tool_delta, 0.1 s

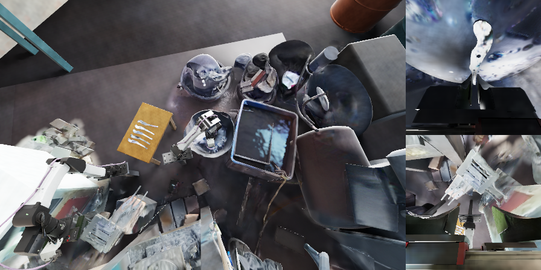R -599 889 -204, 11 88 -46, -97 0 -23, 87. L 55 1441 431, -3 100 6, -98 -2 -20, 11. Camera 1477, 1 96 27, 100 -1 0

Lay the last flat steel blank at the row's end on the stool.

R500500500500500500501 L500501486501500500489
